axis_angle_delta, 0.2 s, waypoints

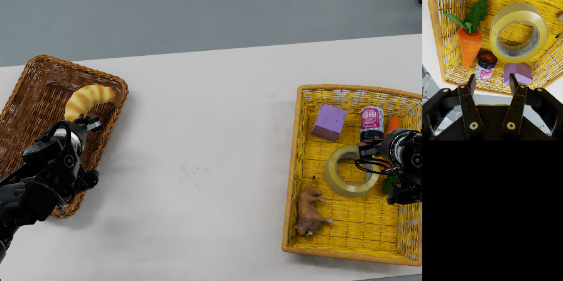R 461 -320 129, 43 -3 -90, -9 99 -7, 60. L 553 314 119, 63 5 -78, -25 96 -14, 31. Camera 99 56 1167, 35 -2 -94, -7 -100 0

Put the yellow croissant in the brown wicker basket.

right position: 0.0 -3.0 -1.6; rotation: -0.38 0.31 -0.87 6.6; gripper: 5.8
left position: 0.4 2.9 -4.5; rotation: -0.24 -0.01 0.97 6.7; gripper: 0.0
